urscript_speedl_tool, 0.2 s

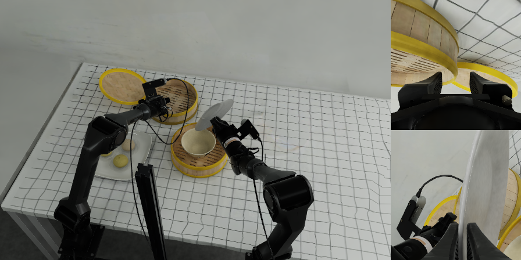R 75 917 798, -31 22 93, 53 85 -2, 4. L -185 1056 1013, -27 67 69, -93 0 -36, 40. Camera 1137, 0 77 64, 100 0 0

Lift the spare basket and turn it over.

speedl(in_tool([-0.109, -0.011, -0.056, 0.07, -0.22, 1.12]), a=5) # right
rq_move(255) # right
speedl(in_tool([0.000, 0.000, 0.000, 0.00, 0.00, 0.00]), a=5) # left
rq_move(154) # left
